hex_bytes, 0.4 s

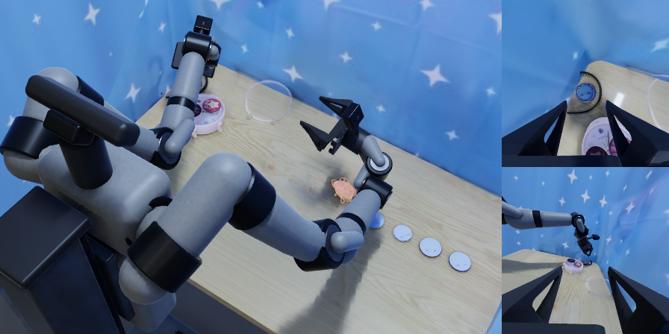R 144 972 933, -80 -16 58, 60 -24 76, 75. L -151 1068 1206, -11 77 63, 97 23 -12, 65. Camera 1177, 0 78 62, 100 0 0

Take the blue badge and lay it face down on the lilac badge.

done
